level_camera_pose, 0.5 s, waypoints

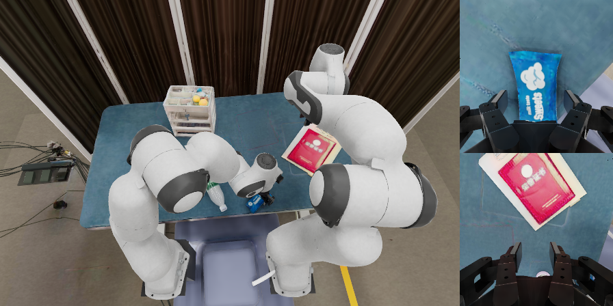R 285 817 639, 0 100 0, 25 0 -97, 36. L 107 1086 408, 0 100 -1, 68 -1 -74, 70. Camera 1118, -2 86 51, 100 2 0
R571704410500600500525500403036 L527772352500600499568499426070

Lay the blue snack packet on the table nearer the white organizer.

L527775353500600499568500426070
